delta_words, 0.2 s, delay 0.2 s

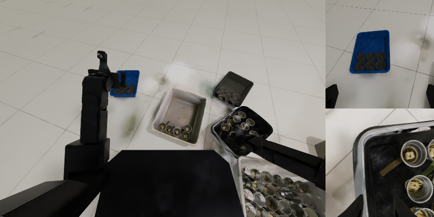R 435 668 178, -8 88 47, 91 -12 39, 33. L -243 358 390, -10 53 84, 99 14 3, 99. Base. Camera 833, 0 87 50, 100 0 0

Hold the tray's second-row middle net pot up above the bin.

R right 55 down 10 near 12 tipaway 2 ccw 2 open 2 L right 0 open 1 B500500500
